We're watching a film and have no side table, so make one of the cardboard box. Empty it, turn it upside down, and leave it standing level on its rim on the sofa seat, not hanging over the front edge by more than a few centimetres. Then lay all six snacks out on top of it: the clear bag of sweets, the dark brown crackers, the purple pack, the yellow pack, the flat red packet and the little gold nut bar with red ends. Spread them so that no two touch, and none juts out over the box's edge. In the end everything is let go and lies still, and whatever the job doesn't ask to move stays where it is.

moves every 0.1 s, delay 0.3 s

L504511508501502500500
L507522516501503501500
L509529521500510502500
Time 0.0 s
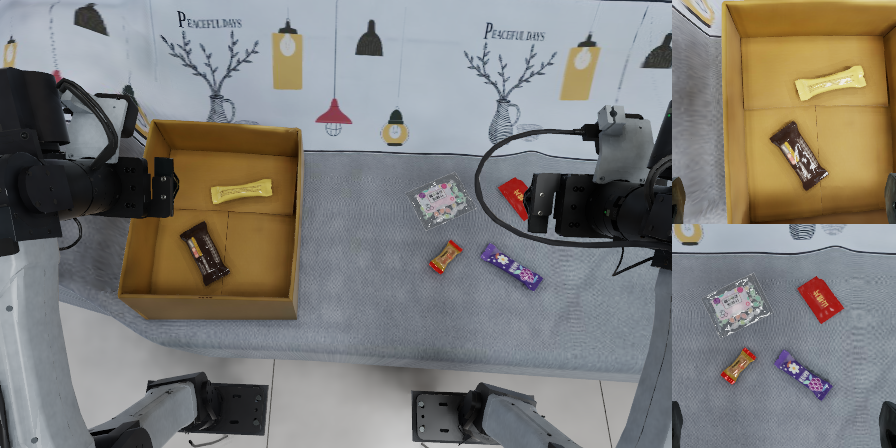C570 R571625307503588548600499496098 L432625315501588547600502493098

L510524524500517503500
L508521525500523503500
L510524524499527502500
L512524520499530501500
L513522518500531501500
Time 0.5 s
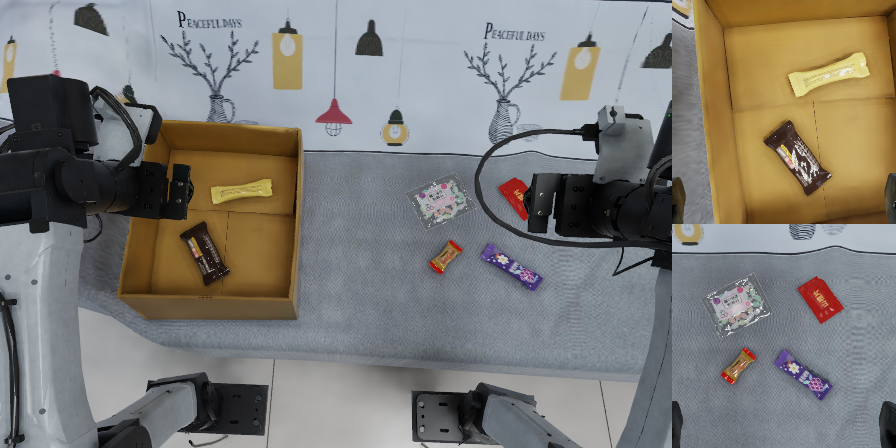C570 R571625307503588548600499496098 L434635318504591542599503485098

L512521517501531500490
L511521516501531499490
L510521515501532499487
L510521514502532498492
L511520513503532497489
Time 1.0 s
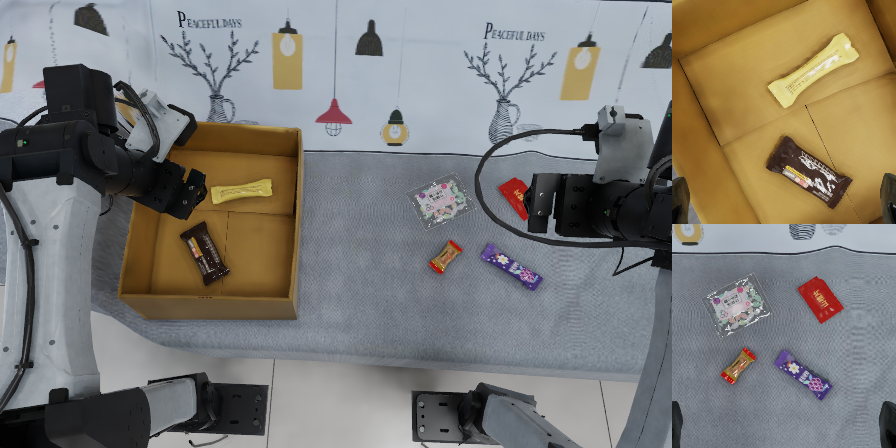C570 R571625307503588548600499496098 L437646325514593534588504453091

L512519512503532496492
L512518511504532495489
L512517511504531495492
L513516511505531494491
L513515512506531493495
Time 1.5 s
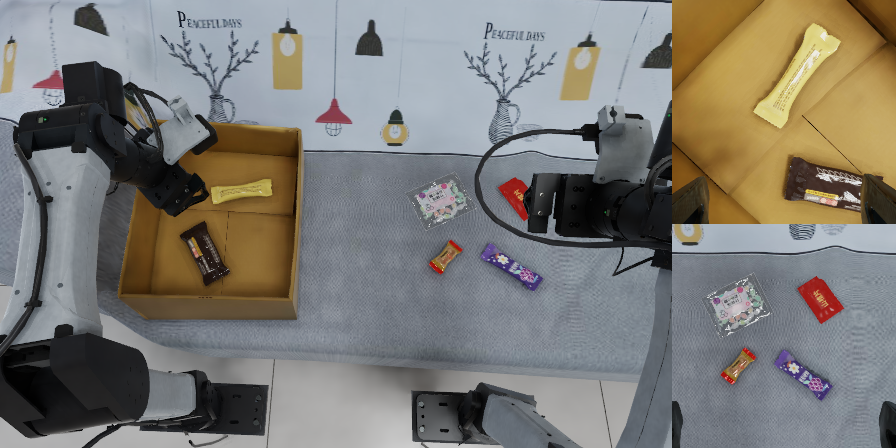C570 R571625307503588548600499496098 L439655329525594525566503425073

L512517513508531492500
L511517513509529491500
L509510511508522492500
L509509508507516493500
L508509505505512494500
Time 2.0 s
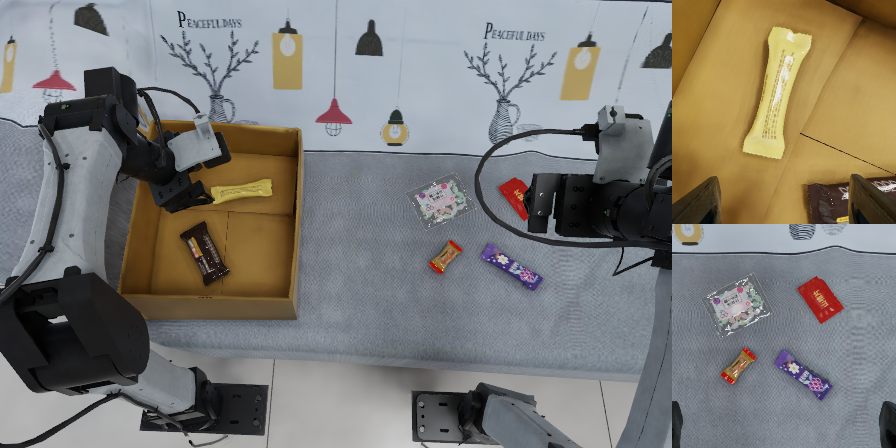C570 R571625307503588548600499496098 L443665333536592516536501407063

L507511503504509494500
L507515500501507494500
L507515498500506494500
L506513499500505494500
L506511499500504494500
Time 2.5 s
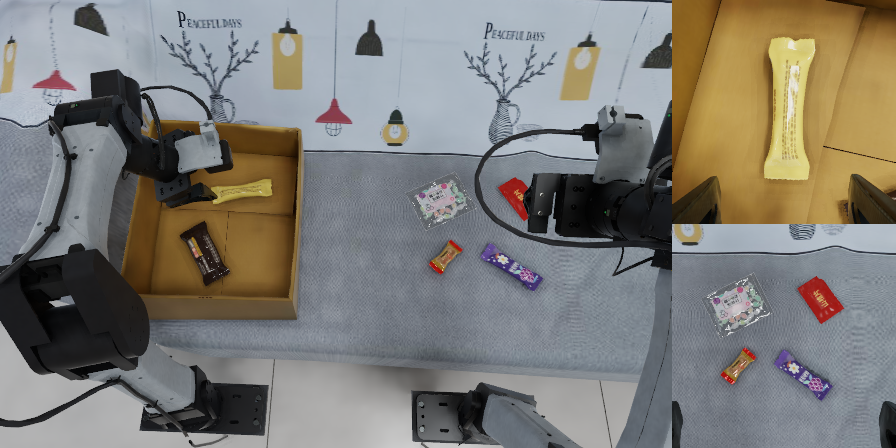C570 R571625307503588548600499496098 L444669336541590516520509402063

L506511498499504494500
L506511498499504494500
L506508497499503494500
L505506497499502494500
L505503497499502495500
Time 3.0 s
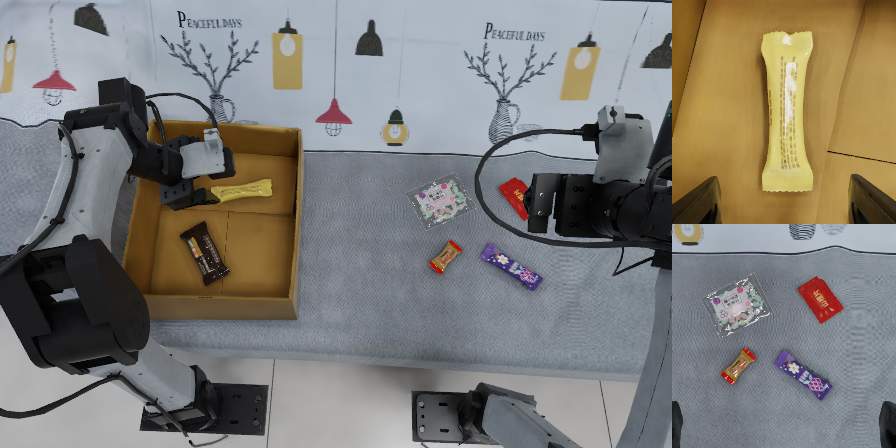C570 R571625307503588548600499496098 L444673336542589516516510402063

L505502497498501495500
L506502496498501495500
L506502496498501495500
L506502496498501495500
L506502495498501495500
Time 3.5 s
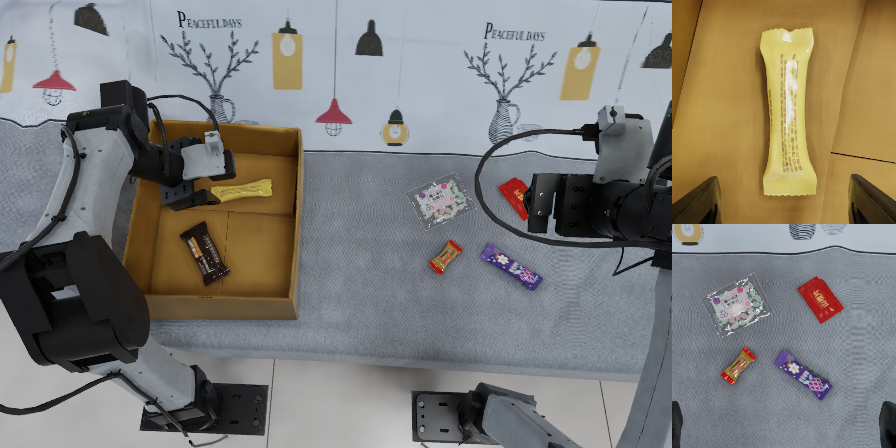C570 R571625307503588548600499496098 L444675337543589516514511402063

L506502495497501495500
L505502496498501495500
L504502496498501495500
L504501496498501496500
L504502496498501496500
L504502496498501496500
L504502496498501496500
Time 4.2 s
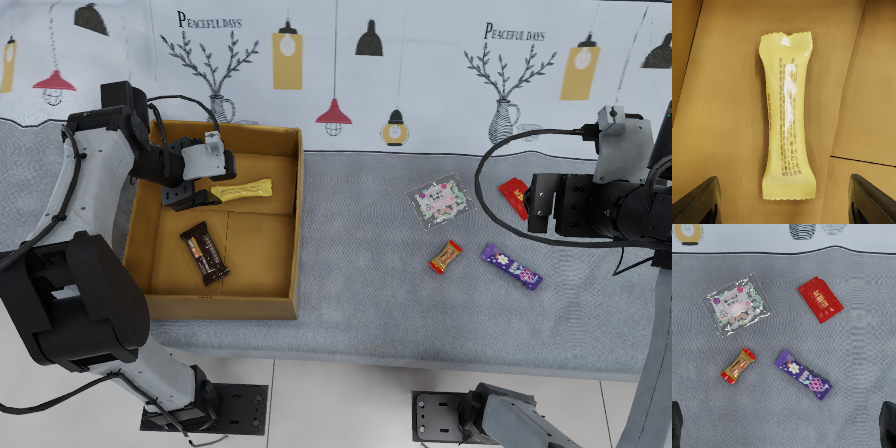C570 R571625307503588548600499496098 L445675337544588516514510402063

L504502496497501496500
L504502496497501496500
L504501496497501496500
L504500496498500496500
L504499496498500497500
L504499496498500497500
L503500496498500497500
L503499496498500497500
L504499496498500497500
L504499496498500497500
L506504496498500497500
L508509495498500497500
L511515495498499497500
L513517496499499497500
L514517499500498497500
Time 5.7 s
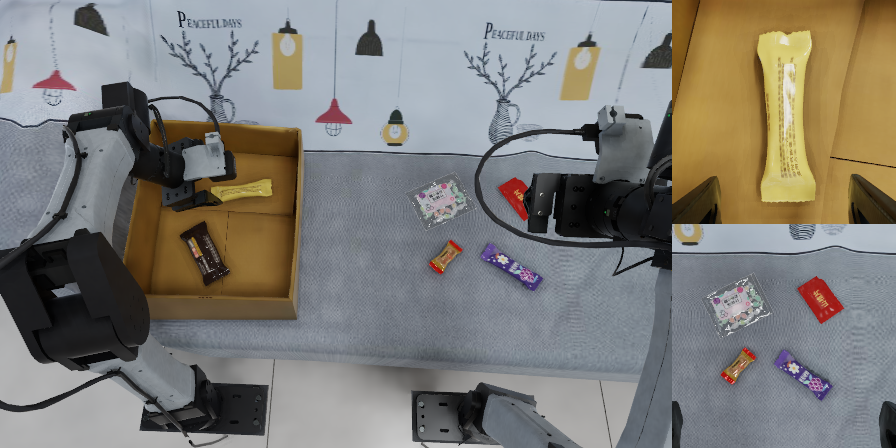C570 R571625307503588548600499496098 L445676336545588515514510401063

L516515502500498497500
L512508503501498497500
L511507504501498497500
L511509503500498497500
L511508502499499497500
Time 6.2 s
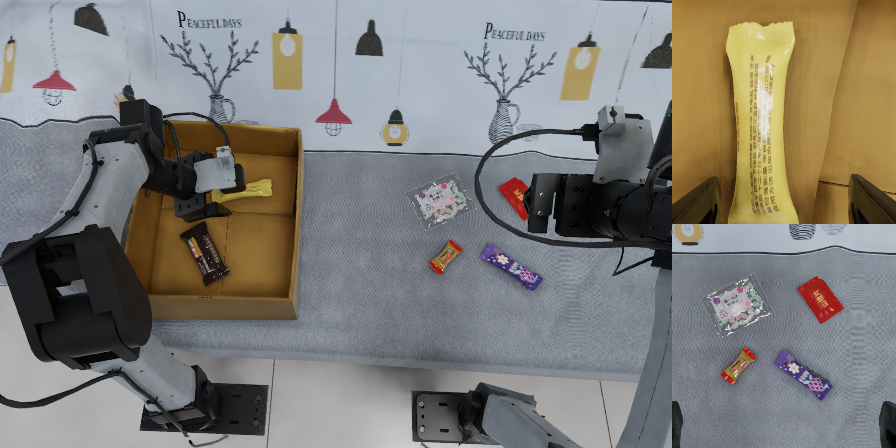C570 R571625307503588548600499496098 L448684335545588514514508401063

L512508502498499497500
L510509501498499497500
L510511499497499497500
L509511498497499497500
L508511498497499497500
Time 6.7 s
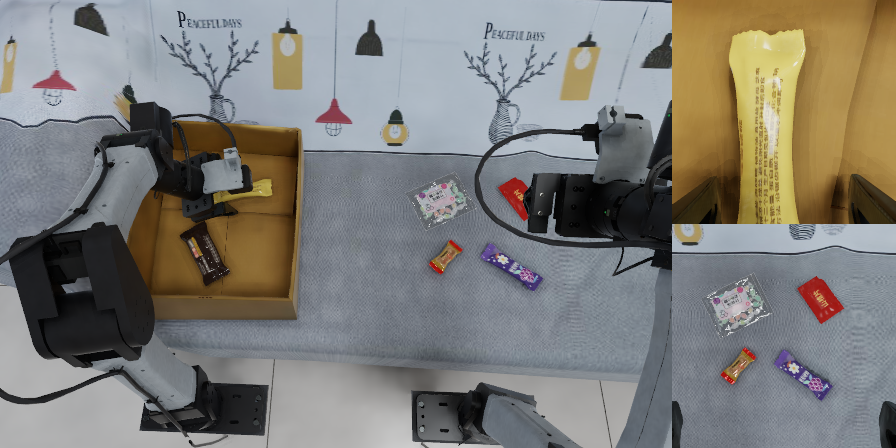C570 R571625307503588548600499496098 L450686336545588516515510402063

L507510498498499497500
L506508497498499497500
L506508497498499497500
L506508497498500498495
L506508497498500498495
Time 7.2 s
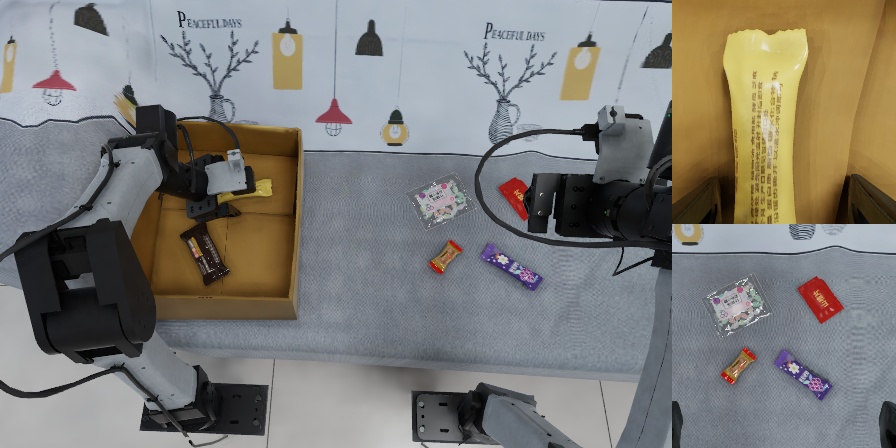C570 R571625307503588548600499496098 L450688336545588516515510402063

L506508497498500498492
L506508497497500498492
L505508497497500499492
L505508498497499499492
L504508498498499499492
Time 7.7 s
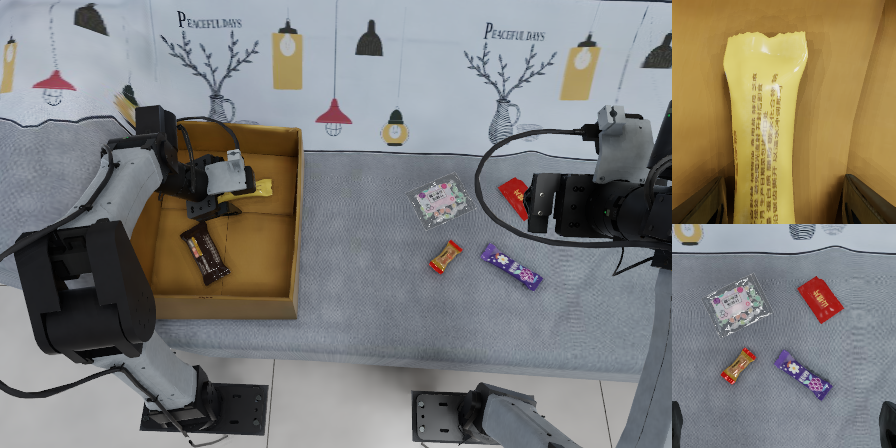C570 R571625307503588548600499496098 L451688336546587516515510402054

L504509499498499499492
L504509500498499500492
L503509500498499500492
L503509501499499500492
L502509501499499500492
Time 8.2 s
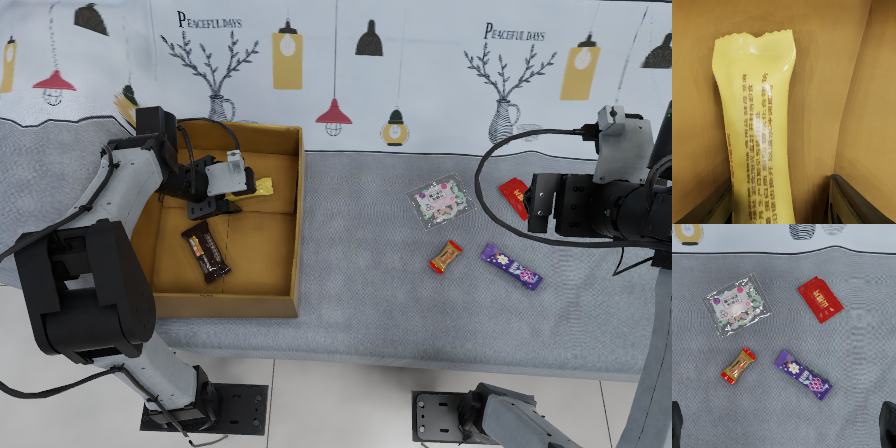C570 R571625307503588548600499496098 L451688335547587515515509402043

L502509502499499501492
L502509502499499501492
L501509503500500501492
L501509504500500501492
L501509504500500502492
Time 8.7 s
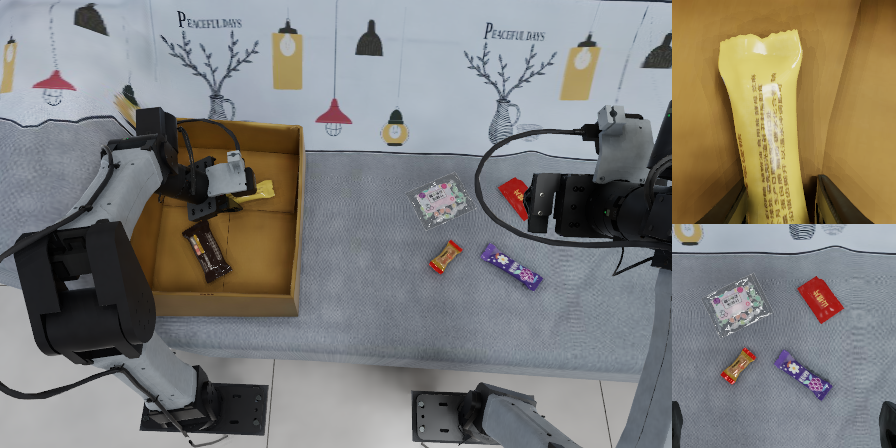C570 R571625307503588548600499496098 L452688335548587514516507402031

L501509505500500502492
L501509505500500502495
L501509505501500502495
L501509505501500502506
L501509505
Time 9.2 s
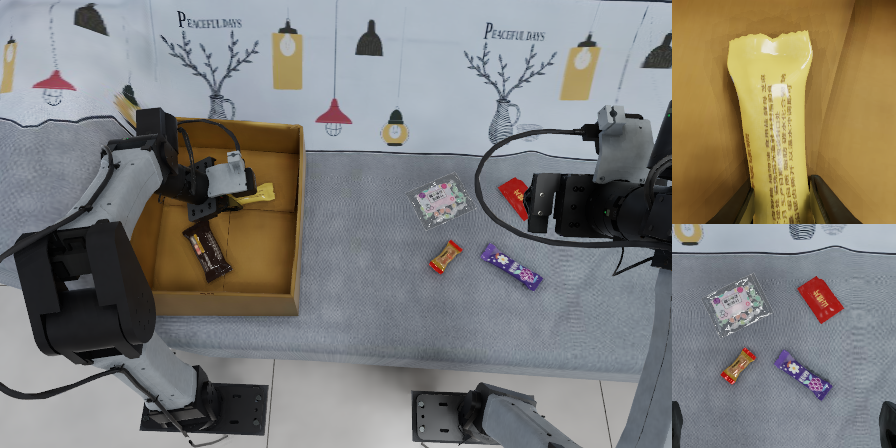C570 R571625307503588548600499496098 L452688334548587513516506401026

L501509505
L501509505
L501509505
L501509505
L501509505
L501509505
L500489502
L500470499
L500448498498494504500
L501426498496488506500
L504413492493482507500
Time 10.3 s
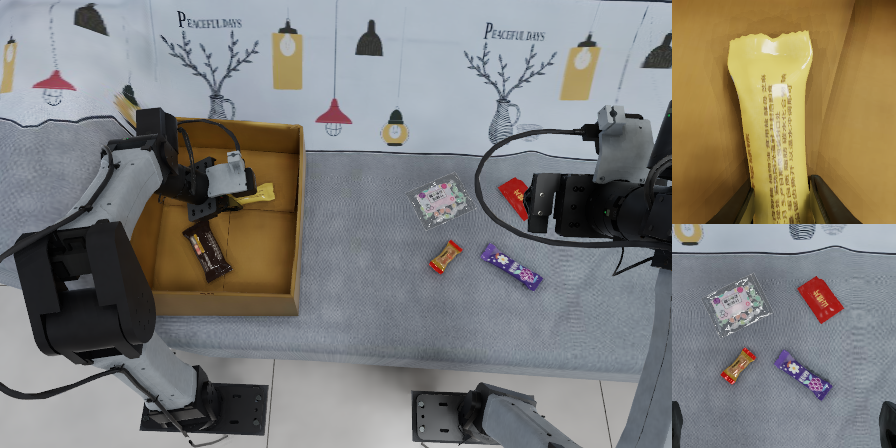C570 R571625307503588548600499496098 L452688334548587513516506401026

L507412484489479507500
L521429470485480507500
L533444460483482507500
L540467454484486507500
L538479457487488507500
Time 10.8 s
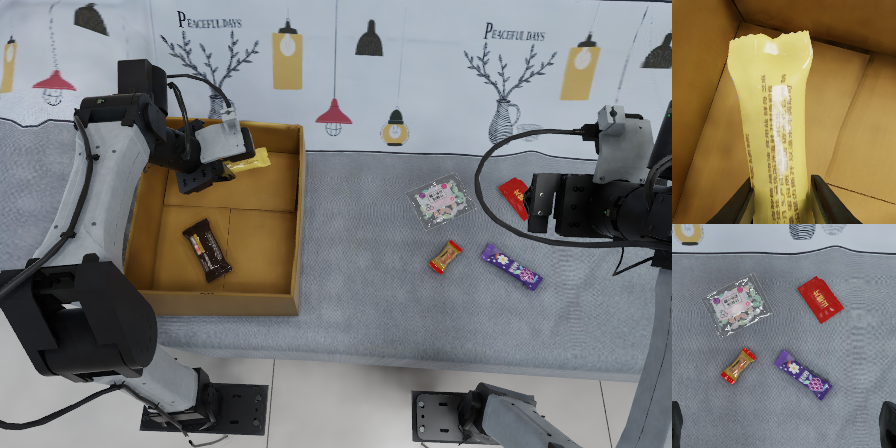C570 R571625307503588548600499496098 L453662339539590521528510405026

L532486462491488508500
L518489473494489506500
L518493475496490506500
L522498475497490506500
L529500474498491506500
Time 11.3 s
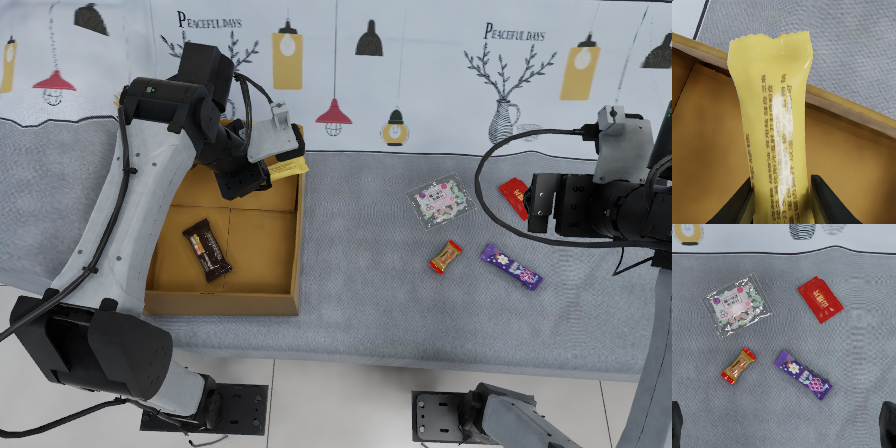C570 R571625307503588548600499496098 L471653328531594512536500407026

L524497480500493504500
L522496486503491503500
L524496490506490502500
L532497490508490502500
L527495493507492501500
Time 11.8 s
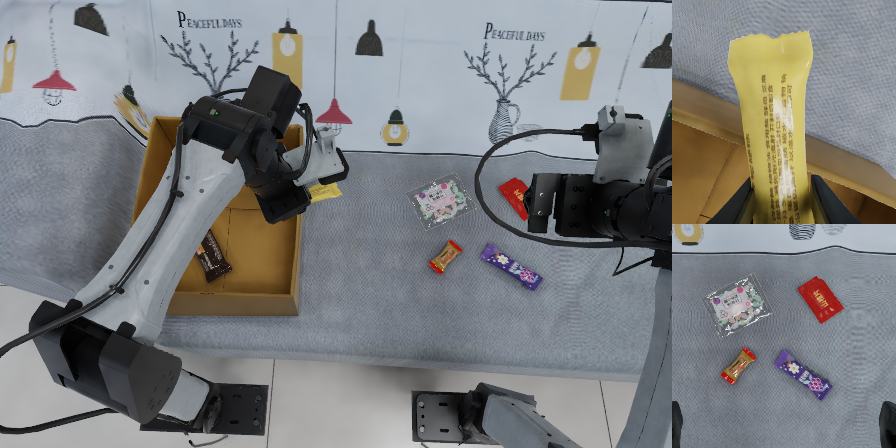C570 R571625307503588548600499496098 L483656319524597507541497409026

L524496495508490500500
L524499494508488500500
L530503490508488500500
L526498492507491499500
L525499495508489498500
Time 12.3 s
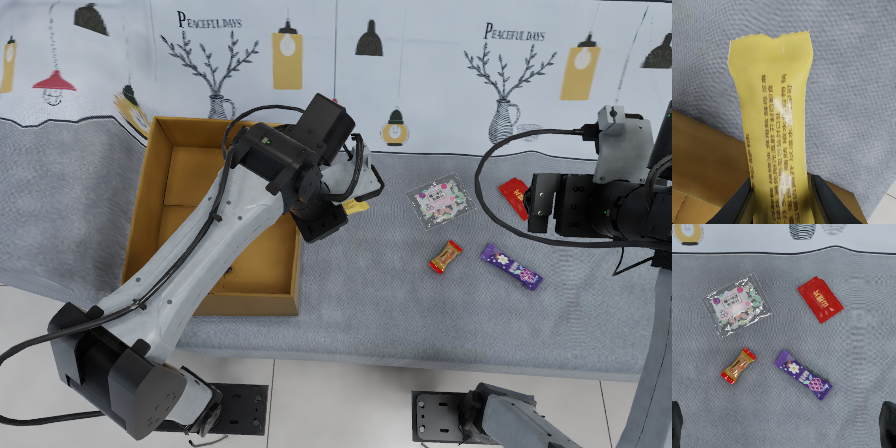C570 R571625307503588548600499496098 L495659314520597511545501411026

L526504496508488498500
L531510493507487499500
L525506495506490498500
L525510498506489498500
L526517497506487499500
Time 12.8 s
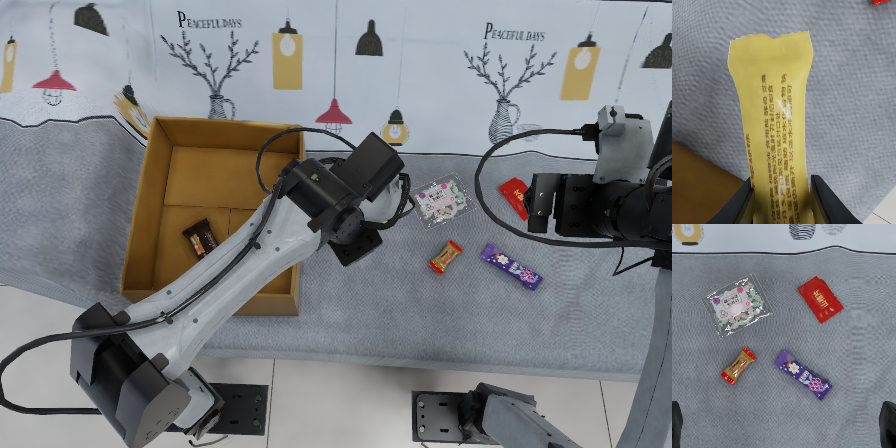C570 R571625307503588548600499496098 L506663307518597516551505414026

L532522494506487500500
L527517496505490500500
L527513497506488497500
L529511497507487496500
L535513494508486495500
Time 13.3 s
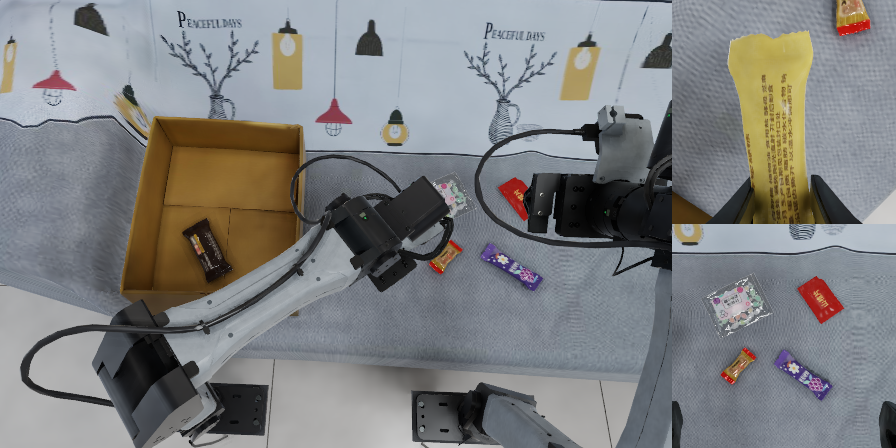C570 R571625307503588548600499496098 L518669300517596520556507418026

L529511495507489496500
L530508496507487494500
L533505497508486492500
L539506494509485491500
L533503496508488493500
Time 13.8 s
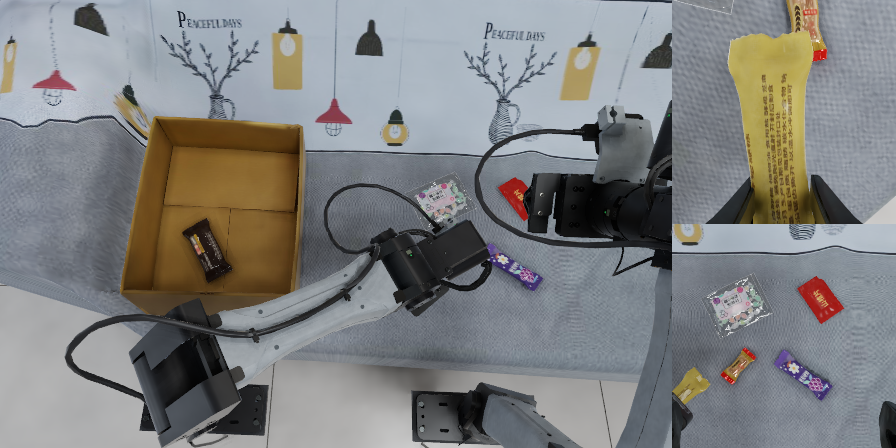C570 R571625307503588548600499496098 L529675294518595525564508424026

L535502497508487491500
L539500500508486489500
L546501498509485487500
L538499499508488489500
L532503501507489489500
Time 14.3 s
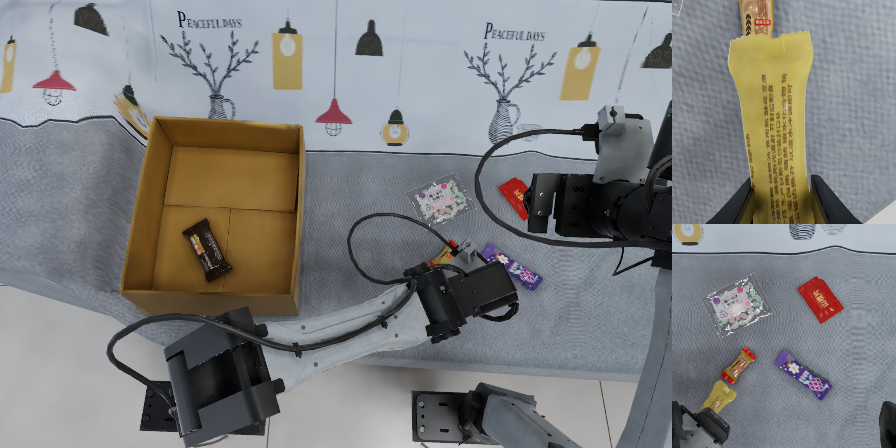C570 R571625307503588548600499496098 L538682288518594530571508430026

L526505506507489490500
L525508507507489490500
L522509506507490492500
L520507504506491492500
L517505504506493493500
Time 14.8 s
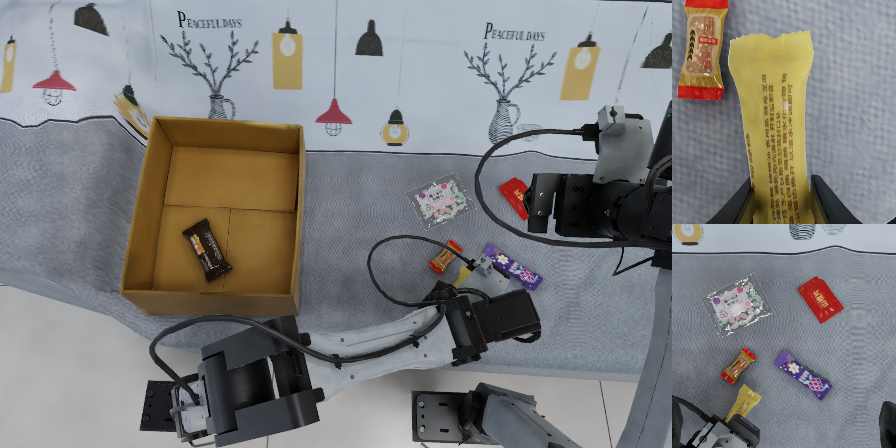C570 R571625307503588548600499496098 L548687285522591535578505438026

L513501506506494494500
L509502507505495496500
L506504507505495497500
L504508507504496498500
L503509507504497499500
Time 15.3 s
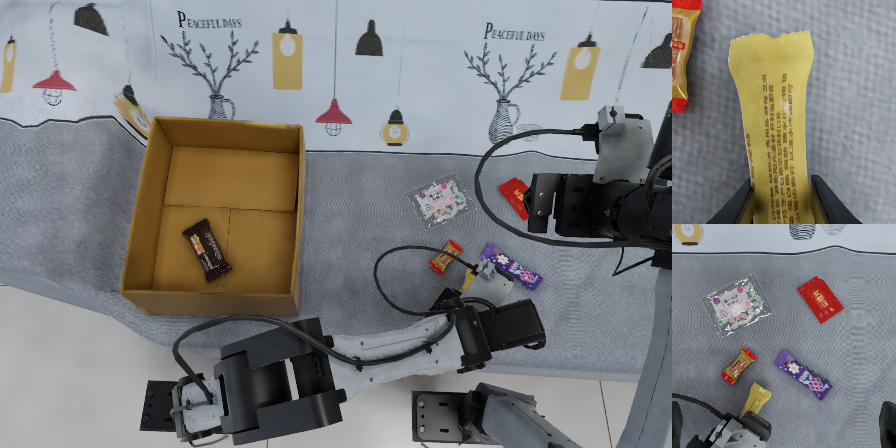C570 R571625307503588548600499496098 L552691284525589538582501443026

L501510507504497499500
L501507507504497499500
L501505506504497499500
L502502506504497499500
L502502506504497500500
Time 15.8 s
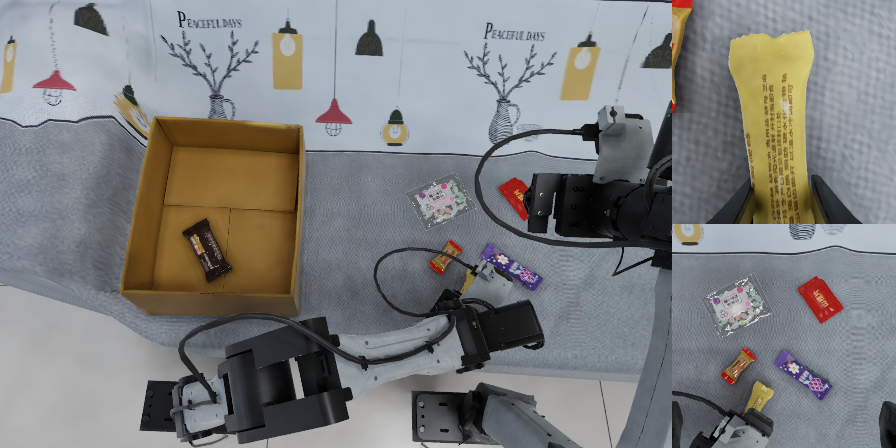C570 R571625307503588548600499496098 L553694284526589538582500443026

L501502506504497500500
L501502507504497500500
L501500507504497499500
L501500507504497499500
L502500506504497499500
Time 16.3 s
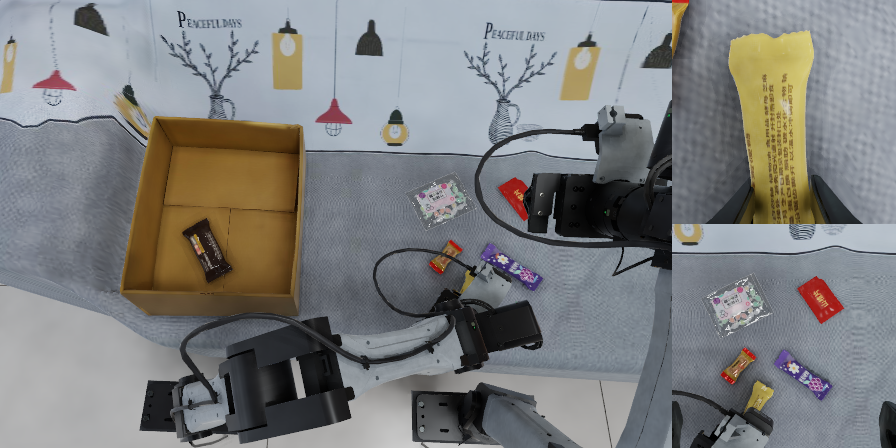C570 R571625307503588548600499496098 L553695284526589538582500443026

L501500506504497500500
L501500506504497500500
L501500506504497500500
L501500506504497500500
L501500507504497500500
L502500506504497499500
L502498504503498499500
L503497503502498498500
L503497503
L503497503
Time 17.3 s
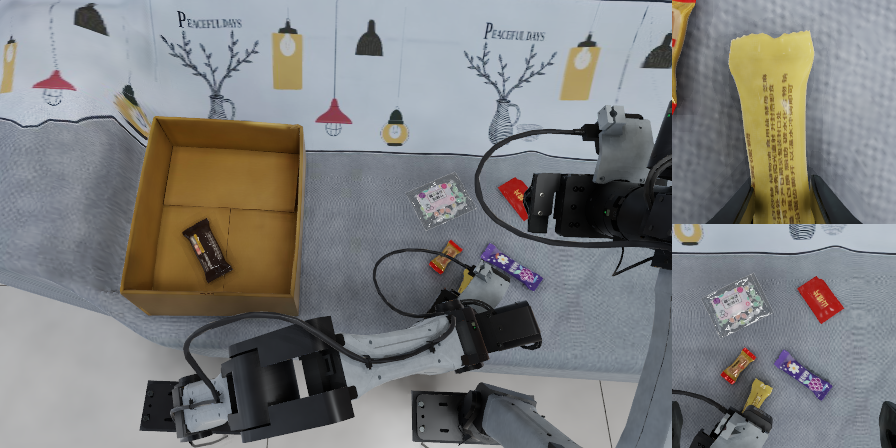C570 R571625307503588548600499496098 L553695285524588540583502445026

L503497503
L503497502
L503497503
L503497502
L503498502
L503498502
L503500502
L502502502
L502503502501500499524
L501502501501500500524
L500503501501500500514
L499503501
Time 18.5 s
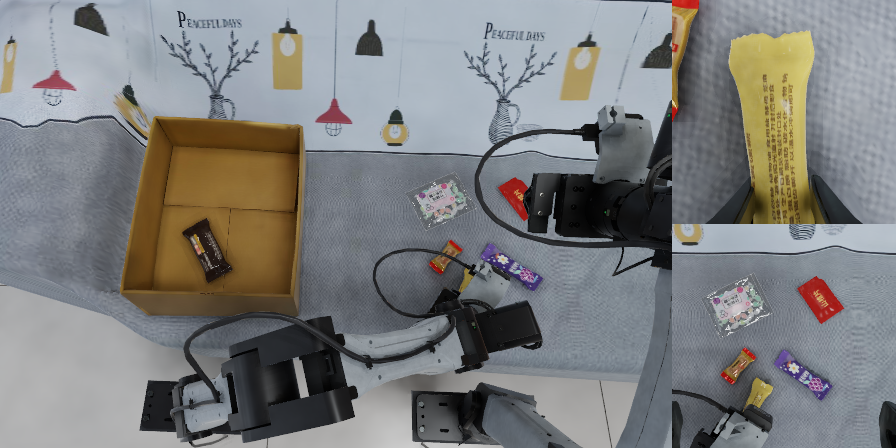C570 R571625307503588548600499496098 L553695286525588541584501445031

L500503501
L499503501
L493490494
L487477487501500502500
L479459478500501503500
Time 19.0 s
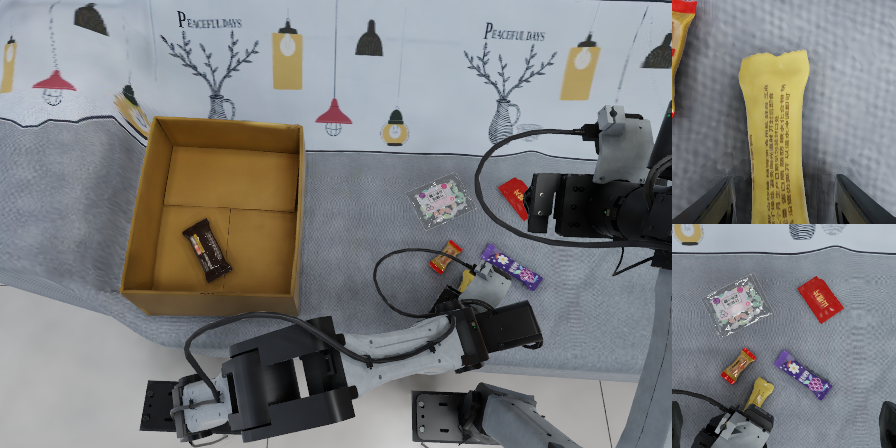C570 R571625307503588548600499496098 L554695286526587541584501445049

L473441471500502502500
L462441480499501502512
L452453492499499504512
L443471500498497508506
L453487502498497509500
L454489507497496508513
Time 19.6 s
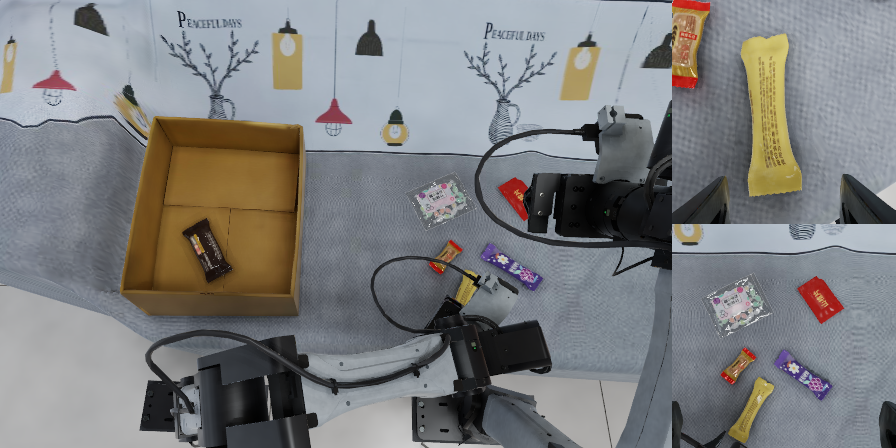C570 R571625307503588548600499496098 L550681278528587540582500443057

L454485510497495505513
L447480512496494504507
L459481507497496503500
L460481503496497503500
L457484500495497504500
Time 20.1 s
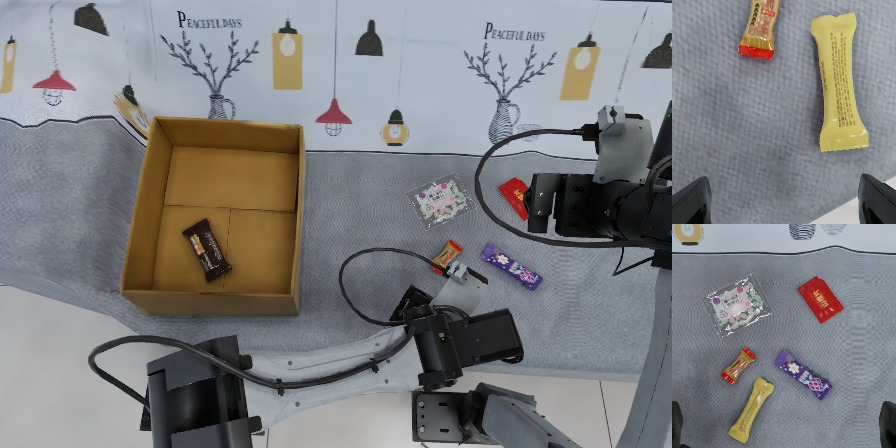C570 R571625307503588548600499496098 L535677281520589540585504447073

L448484501494496505500
L457485500495497504500
L457484499495497503500
L455486498494497504500
L448484500494496505500
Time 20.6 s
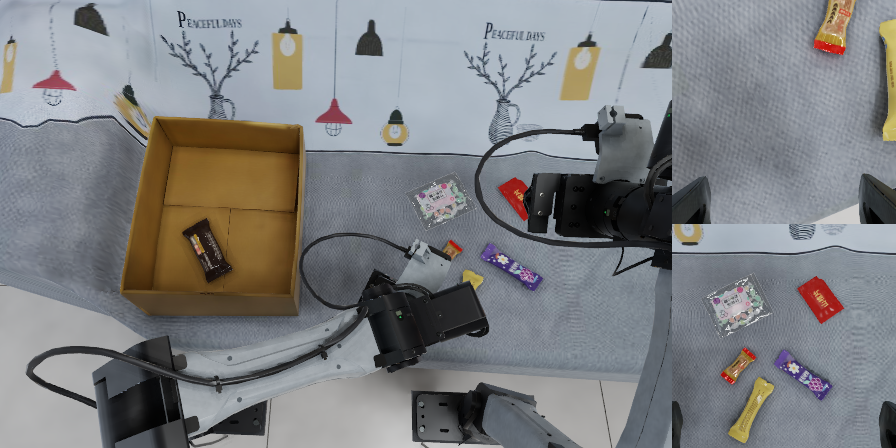C570 R571625307503588548600499496098 L522671286516590540589504455073

L458486497495498504500
L458487496494497505500
L455488495493496505500
L447486498493494505500
L457487495494497504500
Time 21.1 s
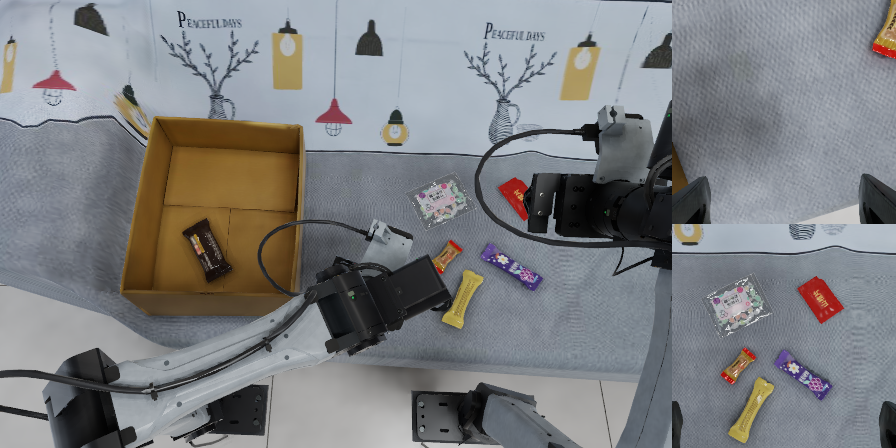C570 R571625307503588548600499496098 L509665290512591540593504463073

L458486494494496504500
L456487494493495504500
L450483497493492503500
L461483494494495502500
L463482494495494501500
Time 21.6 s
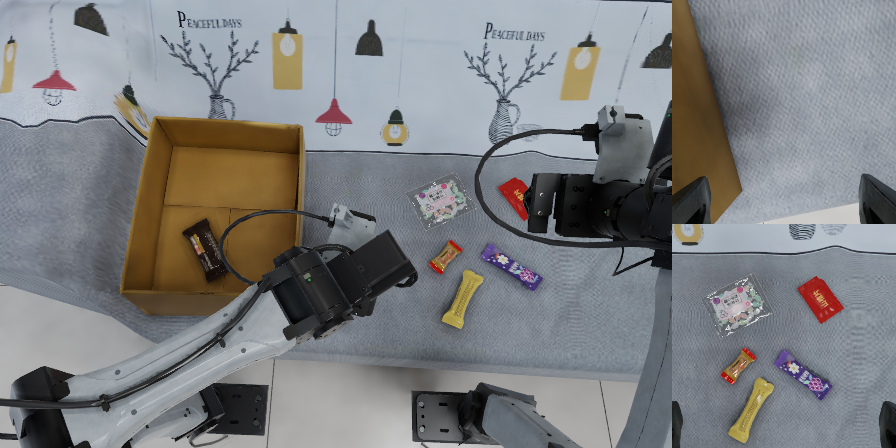C570 R571625307503588548600499496098 L496661293506592538596505473073

L462481495494492500500
L456476499495489499500
L453477500496487499500
L453481498495486499500
L461487495495489499500
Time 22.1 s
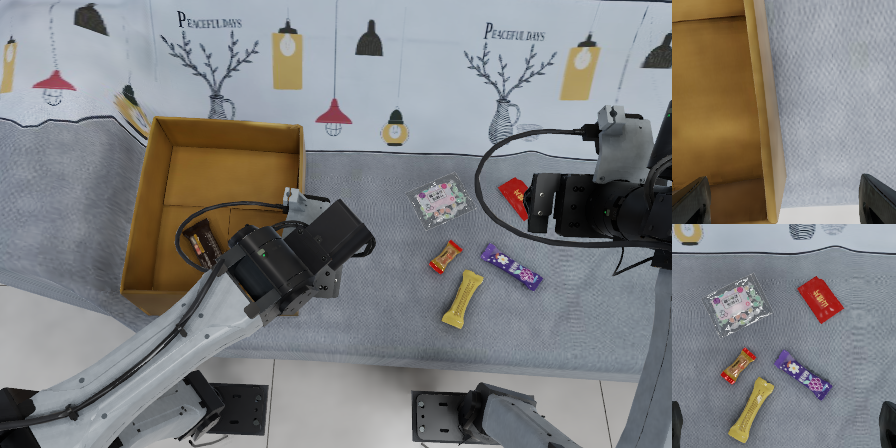C570 R571625307503588548600499496098 L481658296498594533599507489073

L463495496495489499500
L464501497495488498500
L468503496496489498500
L468510496496489498500
L469515498496488498500
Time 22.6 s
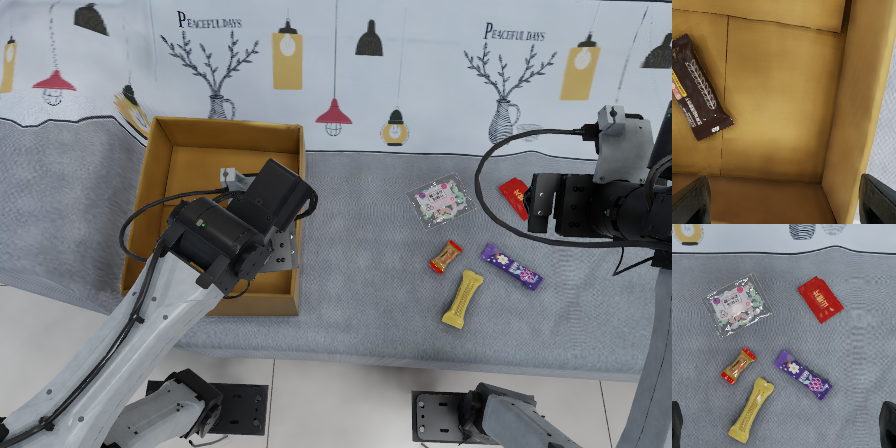C570 R571625307503588548600499496098 L464655301490595530599506512073

L472513499497489497500
L474515503499489496500
L476520504499489496500
L475523504498489496500
L485516503499494496500
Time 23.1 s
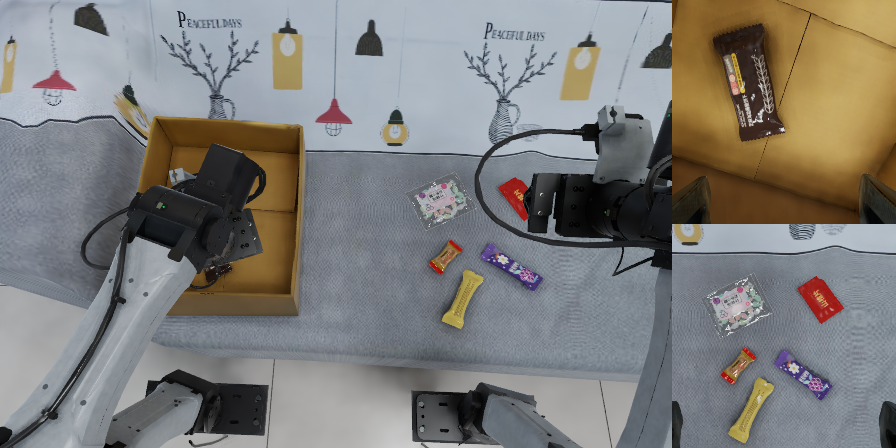C570 R571625307503588548600499496098 L450660303483596522594509533073

L494516503499498497500
L499518501500500497500
L499520500499500497500
L498519499499500497500
L499514501500501497500
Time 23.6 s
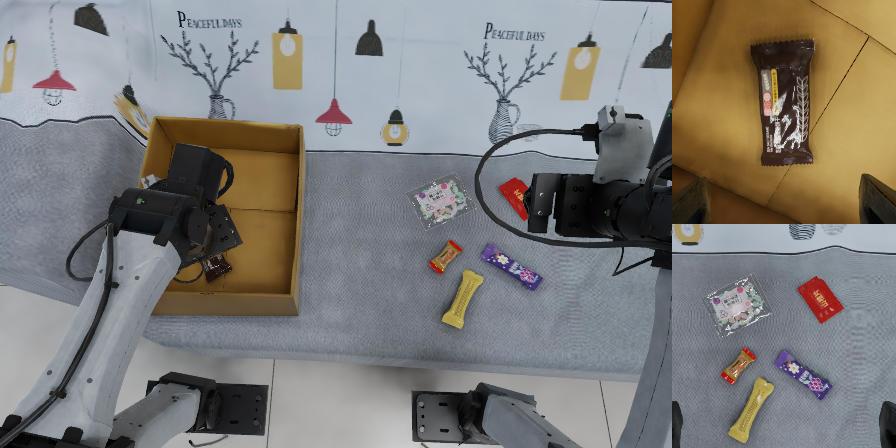C570 R571625307503588548600499496098 L441667305482597518588508547073

L500512500500501497500
L501510500500501497500
L501510499
L500511498
L500510498
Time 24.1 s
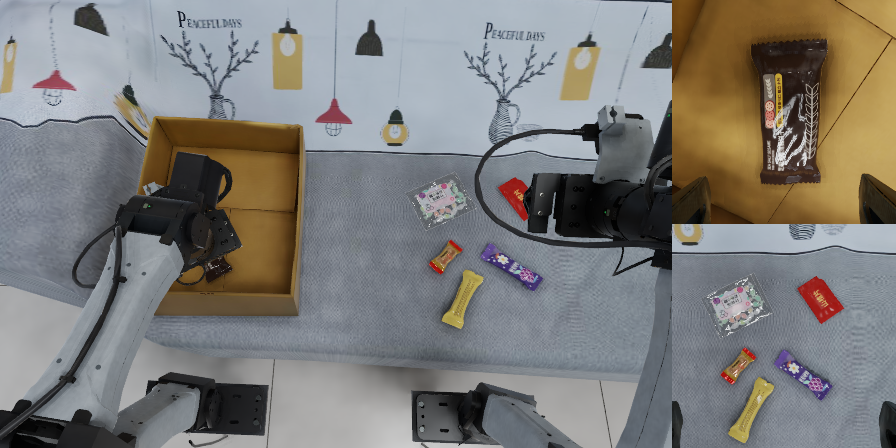C570 R571625307503588548600499496098 L439673305481597517587508549073

L501507498499501498500
L503504498499502498500
L503503497499502498500
L502503496499502498500
L502503495498502498500
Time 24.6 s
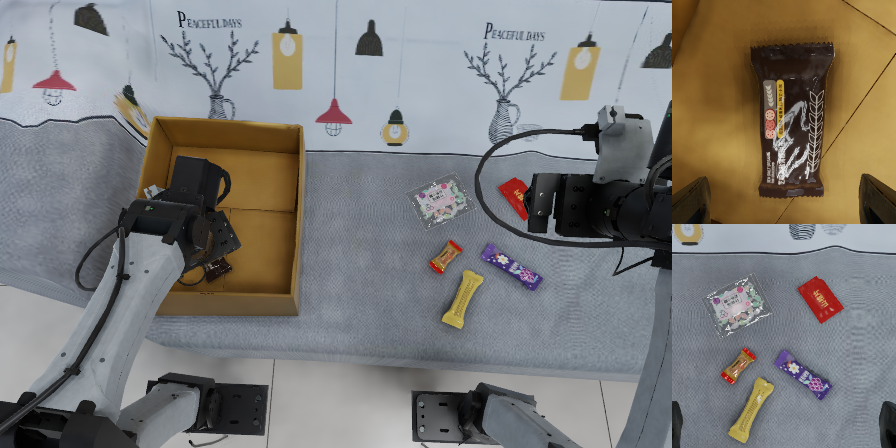C570 R571625307503588548600499496098 L438676306481597518586508550073

L502502495498502498500
L502502495498502498500
L502502495498502498500
L503502495498502498500
L502502495498502498500
L502502495498502498500
L502502495498502498500
L503502495498502498500
L502502495498502498500
L502502495498502498500
L502502495498502498500
L502502495
L502502495
L502502495
L501501496
L500500497
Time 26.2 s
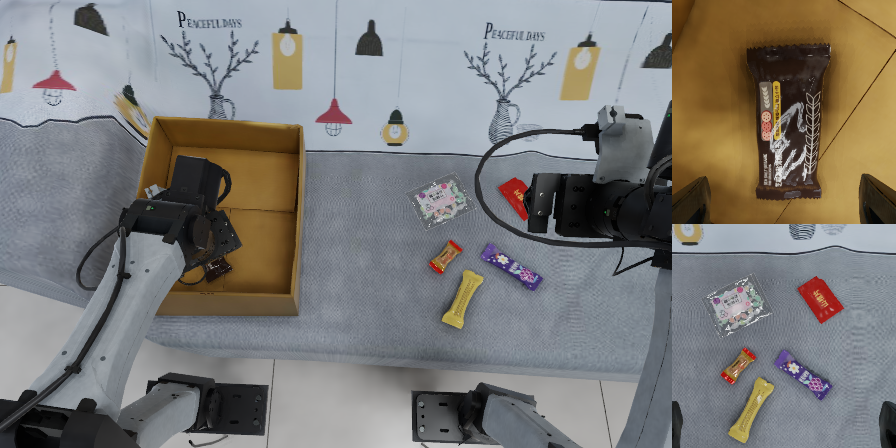C570 R571625307503588548600499496098 L439677306482597518587507549073

L500500497
L500499497
L500499497
L500499497
L499506498
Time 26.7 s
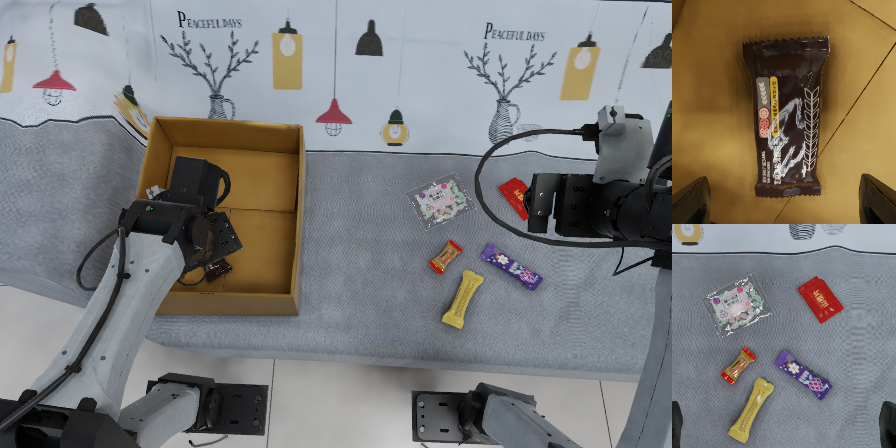C570 R571625307503588548600499496098 L439677305484597517587506548073

L498514499
L497519501
L497520506
L498513509503500499500
L499511510503500499500
L499510510504500499500
L499510509
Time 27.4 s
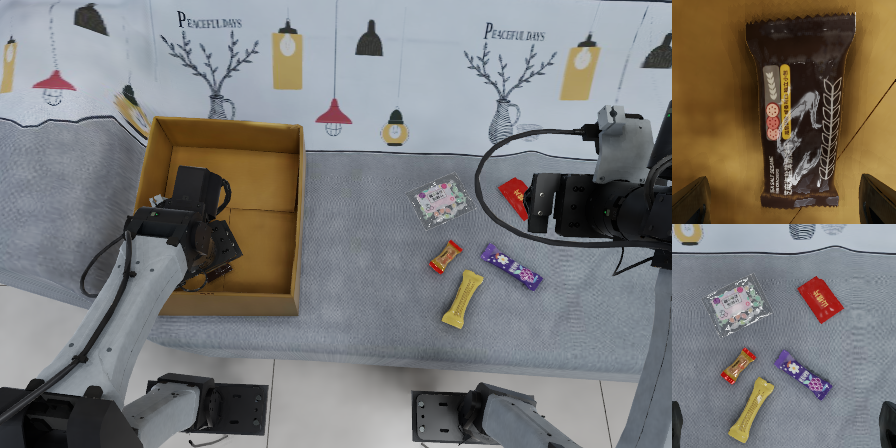C570 R571625307503588548600499496098 L438683303483598514587508548073

L499510507
L499508509
L499509508
L499509507
L500509506
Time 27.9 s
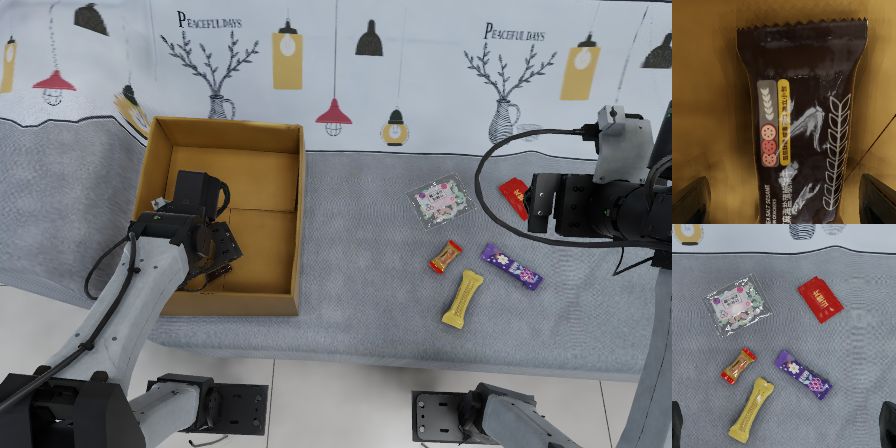C570 R571625307503588548600499496098 L437687305484598515587507548073

L500507506
L500504506
L500503505
L500503505502500500495
L500503505502500500495
